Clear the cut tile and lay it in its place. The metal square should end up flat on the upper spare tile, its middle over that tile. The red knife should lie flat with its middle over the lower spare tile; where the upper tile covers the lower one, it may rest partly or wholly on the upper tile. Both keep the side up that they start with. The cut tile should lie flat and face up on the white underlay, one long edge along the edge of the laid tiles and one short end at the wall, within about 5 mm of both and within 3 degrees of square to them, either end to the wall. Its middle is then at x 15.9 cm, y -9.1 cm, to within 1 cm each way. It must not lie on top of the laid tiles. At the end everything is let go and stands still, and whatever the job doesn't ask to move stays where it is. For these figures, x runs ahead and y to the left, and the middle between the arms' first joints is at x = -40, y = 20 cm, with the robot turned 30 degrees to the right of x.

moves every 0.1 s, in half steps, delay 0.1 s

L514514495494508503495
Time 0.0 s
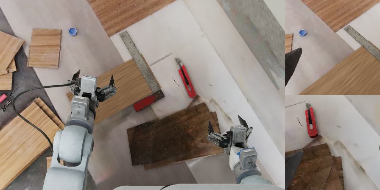C579 R572805293488560579599500515102e596708161 L466777325509560580599504486102e446720176

L529526488487518507500
L554546483481530512489e434500544
L566560478475538516491e424502566
L578570475470546520484
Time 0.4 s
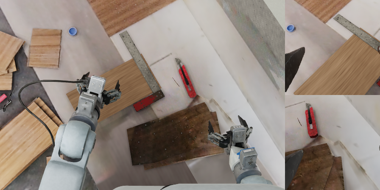C579 R572805293488560579599500515102e596708161 L475786321518571568594508466091e433719188

L582572475470550520489
L585574473468550519484
L569588464465556529489e361390807
L560594459463554531485e438390802
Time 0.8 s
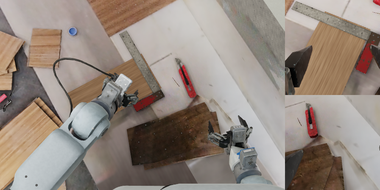C579 R572805293488560579599500515102e596708161 L495797317530584546578506438072e413711222

L541592465465552533490e498396781
L522582478471546532489e532410736
L513568491479540528494e558426690
L506542505488528519494e554454617
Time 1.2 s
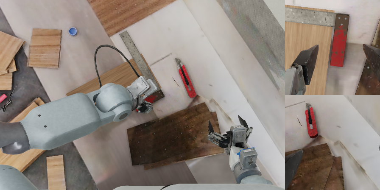C579 R572805293488560579599500515102e596708161 L506810310528594521558501419060e411699259

L506528501493516511500
L500516498495508506500
L500506498e509492517
L494502503e503492510
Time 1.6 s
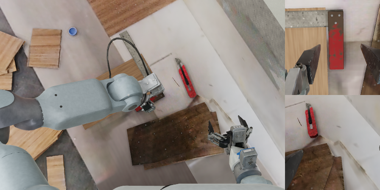C579 R572805293488560579599500515102e596708161 L508814309524596513549500413056e418694273

L498500504
hold
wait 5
L504520504
L507538507
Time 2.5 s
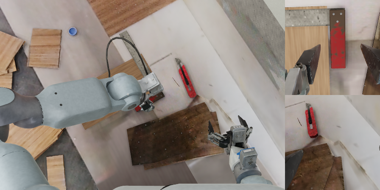C579 R572805293488560579599500515102e596708161 L507815310523596513548500412055e419694274

L506554503
L506562503e542508528
L504552502e539500532
L495536510
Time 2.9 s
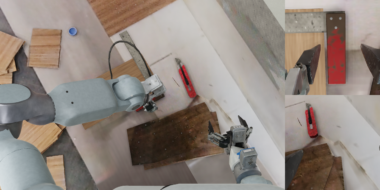C579 R572805293488560579599500515102e596708161 L511826311524596513548500412055e426696277

L495526508
L502522502
L500514496500500502460e515494515
L498506496500500502460e509490515
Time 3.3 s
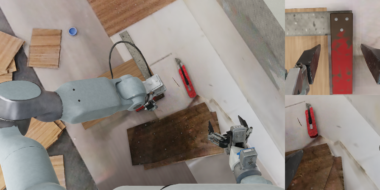C579 R572805293488560579599500515102e596708161 L510830312523596513549500413050e429697279

L498500502500500500460
L500500500500500500471
L500500500500500500471
L500500500500500500471
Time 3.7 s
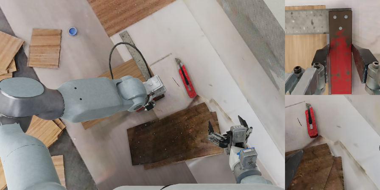C579 R572805293488560579599500515102e596708161 L510830312523597513549501413030e430696281

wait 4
L500476500
L500454498
L503442488500514498490
L504444474500530498490e485436533
L494466457500546500490e498430542
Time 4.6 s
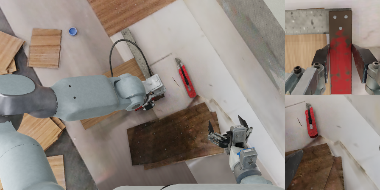C579 R572805293488560579599500515102e596708161 L509822310523597512543501410030e427691282

L490482453500556500490
L487490447498556500490
L489492447500556500490
L489494447500556500490
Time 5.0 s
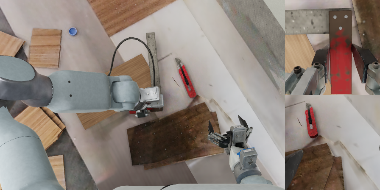C579 R572805293488560579599500515102e596708161 L507819301526596502504501400030e428679289

L489494443498556500490
L487496447500556500490
L487496447500556500490
L487498443498556500490
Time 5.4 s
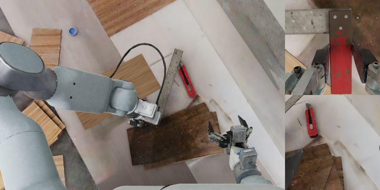C579 R572805293488560579599500515102e596708161 L505818290525596492463501407030e433673295

L487500445498556502490
L485502444500556502490
L487502445500556500490e531494513
L485504444498556500490e527500508
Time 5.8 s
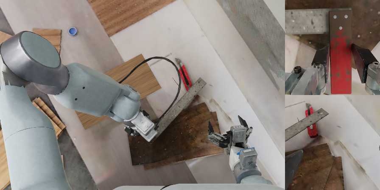C579 R572805293488560579599500515102e596708161 L503818280519597483428501430030e441669299

L489506445498554500490
L490516449498548500490
L490526459498542502490
L490538475498522502490e503542488
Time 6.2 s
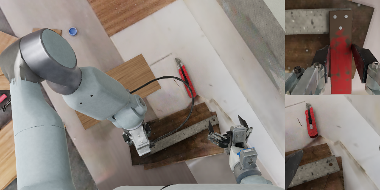C579 R572805293488560579599500515102e596708161 L501821270511597477408502462030e448670301

L495544486e478554478
L499536494
L506524497
L506510501
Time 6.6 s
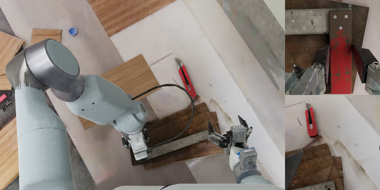C579 R572805293488560579599500515102e596708161 L499829267509596475405500468030e448678299

L506502499e491510493
L506500499e488508495
L502500496
L502500496
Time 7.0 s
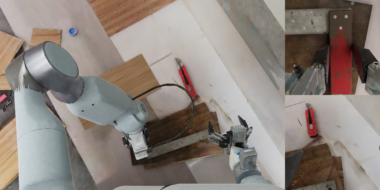C579 R572805293488560579599500515102e596708161 L499829268509597475405500468030e447679298

L502500496
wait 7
R487506515500496500493 L500500500500500500517
R475514530500494500493 L500500500500500500517
R466516543500492500486 L500474500500500500514
R462520547500490500490e524532552 L500448504e466470501
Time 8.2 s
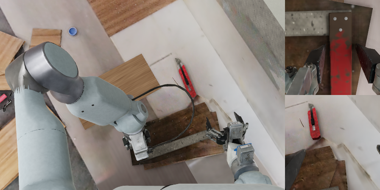C579 R568807298485560579598500519093e596712166 L500828266509596474405501468045e444677297

R460520549500490500485e529532557 L494436524500486496505e432460492
R462522545500490498490 L491438535499470490500
R460520545500490498485 L481464553497452484510
R462520545500490500490 L483486557496440480508
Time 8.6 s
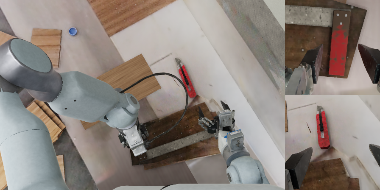C579 R561811306481560578597499525078e599718175 L499817271519595475412505453050e433672295

R462520547500492500485 L470504564496434482512
R462522547500492498490e509526559 L472508566496434480509
R460520545500490500486e515524562 L472510570496434480513e424526427
R464520545500490500490 L470512570494434479509e436530426
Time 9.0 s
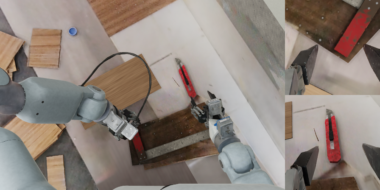C579 R553814316476560576595499531061e598723185 L495817283543589486445514418064e415673283

R473518536500492500489 L470512568494432479513
R475516528500494498493 L468512569496432482509
R489510515 L468512566494434479512
R494502505e517500515 L468510564494436479508
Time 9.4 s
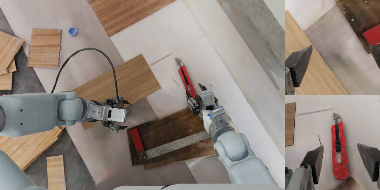C579 R548817322472560575593498536049e598726193 L490818297559580508494515401079e405679270

Re521496512 L465516561494436481513
L471518558494436479509e490542449
L476534542497454486508e503548462
L477548530497470492500
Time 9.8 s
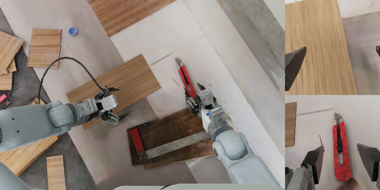C579 R547818323472560575593498536048e600726195 L485822309561571535543507410093e403688261

L486546519498486498500
Re513498509 L491538509
Re513498509 L494522503
L496508504
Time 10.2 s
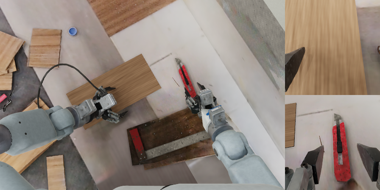C579 R547818323472560575593498536048e601726195 L484829312560570538549506413095e406694259

L496500504
hold
hold
hold
hold
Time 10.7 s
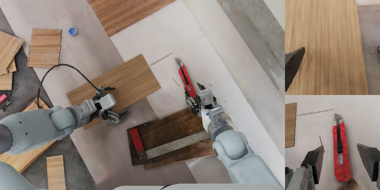C579 R547818323472560575593498536048e601726196 L484829312560570538549506413095e407694259

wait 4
R497514512504500502500
R492528525508500505500
R487544531510500505500
R487550533510500503500
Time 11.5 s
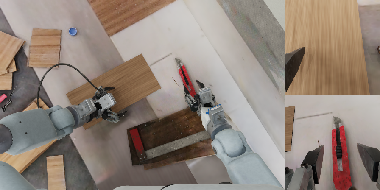C579 R546820327471555578593499536048e599728200 L483829312560570538549506413095e407694260

R490546523506500501500
R493536515502500500500e492508541
R495528510e503504536
R497522510
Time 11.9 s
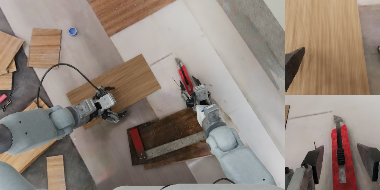C579 R544828332470551580594499535048e595731208 L483829312560570538549506413095e407694260

R498514504500500500460
R496506500500500500460
R496502498500500500464
R496500498500500500474
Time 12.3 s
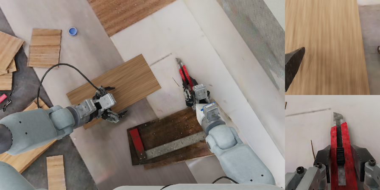C579 R544830333471551581594498535028e595731210 L483829312560570538549506413095e407694260

R496500498500500500473
R496500498500500500473
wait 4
R498478498
R498456496
R490448477502482502490
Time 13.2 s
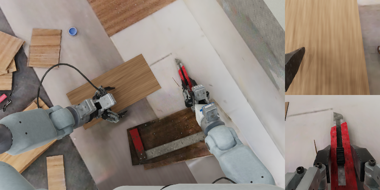C579 R543828332471552580594498535028e597730209 L483829312560570538549506413095e407694260

R478454456502464502490
R478476434500454500490
R468486427500450500490
R469494423500450500490
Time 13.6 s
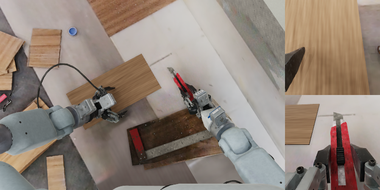C579 R538821321450552570581499559028e608726206 L483829312560570538549506413095e407694260

R468494427502450500490
R470496429502450500490
R474500429500450498490
R476502428500448498490
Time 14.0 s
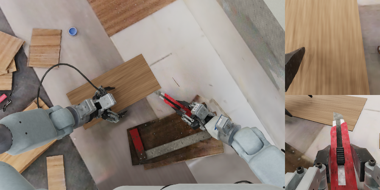C579 R531820304428551546553499585028e617722211 L483829312560570538549506413095e407694260

R474502429502450500490
R479512440502454498490
R483518446500456498490
R490526471500476500490
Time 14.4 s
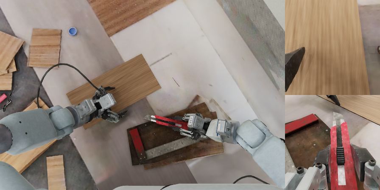C579 R525822287415551514515499599028e619721219 L483829312560570538549506413095e407694260

R497536490500494500490
R503536492
R504526502
R503512508
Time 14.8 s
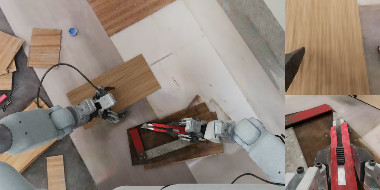C579 R524828285415551511513499599028e616723223 L483829312560570538549506413095e407694260

R503504506
R504500504
R501500506
hold
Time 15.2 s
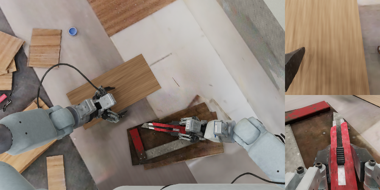C579 R524829285415551511513499599028e615723223 L483829312560570538549506413095e407694260

hold
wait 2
R500500500500500500520 L500510500
R500500500500500500520 L500518500
R500500500500500500516 L502518500
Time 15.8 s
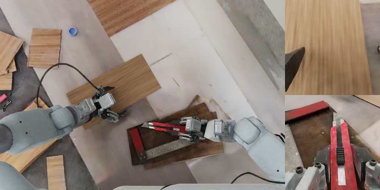C579 R524829286415551512513499599041e615723223 L483831312560571538549506413095e407695260

R500500500500500500505 L502514504
R506480499 L497506514
R512460499 L494502518
R524456500500510500500 L488502525
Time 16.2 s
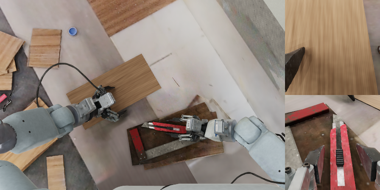C579 R525826286415552512513499599046e617722222 L483832313560570538548506413095e409696260

R530458503500520500500 L483500533
R538470499498528498500 L479500536502496500500
R540476505498534498500 L477500538
R540480503498536500500 L479500538
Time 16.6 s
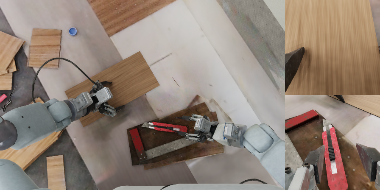C579 R532819288419553526530499596046e625717213 L480832318560570538549505413096e410697261

R542482504498536500500 L478500540
R546482504498534498500 L476500542502496502500
R544480506498534498500 L476500542
R544480506496536500500 L477500538e506508499
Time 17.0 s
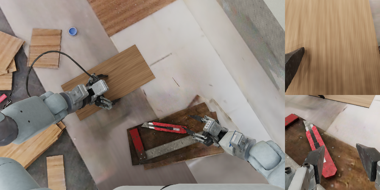C579 R543815291431554548557499582046e629712200 L476832326560570539550505414096e412697263

R544482504496536500500 L476500540502496500500e506510497
R546484504498534498500 L477500538
R544482506498534498500 L483500535
R544482506498536498500 L481500534500496502500
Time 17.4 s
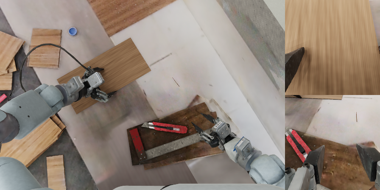C579 R553812293447556563576499565046e629708190 L472833332560570539551505414096e413699263

R542480506498536500500e480490448 L479500532
R542482504498536500500 L486500525
R545482508498536498500 L488500521
R541482508496536500500 L493484509
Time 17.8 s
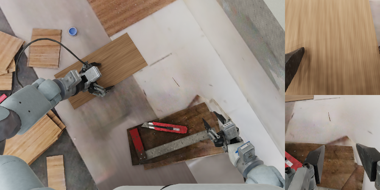C579 R561809295464557574589499545046e625707182 L470833336559571540552505415096e414699264

R541480508498536500500 L500468496
R534484505498528500500 L503462488502490498500
R528488502498522500500 L506464482500484496500
R516492501500512498500 L498476478499474494500
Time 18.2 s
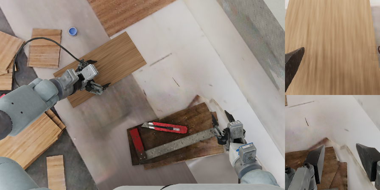C579 R570806297483558579598499522046e621706176 L467826336554571545559506419096e408694261

R502498498 L491486483499466494500e470498455
R500502496 L490496475498464496500e476506452
L490496477499464494500
L490496477499464494500
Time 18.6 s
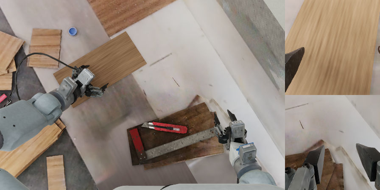C579 R571805297485558580598498520046e620707175 L462825334544570557576505435096e403693254

L484496481498464496500
L486496479498464496500
L486496481500464496500
L488496479501464494500
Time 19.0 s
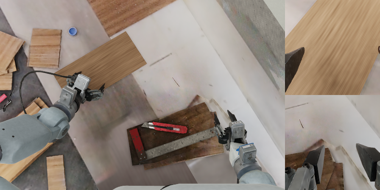C579 R571805297485559580598498520046e619706175 L457824331528569567591503459096e401694249

L486496481499464494500
L483496483498464496500
L483494483500464496500e504520472
L486496481501464494500e507522470
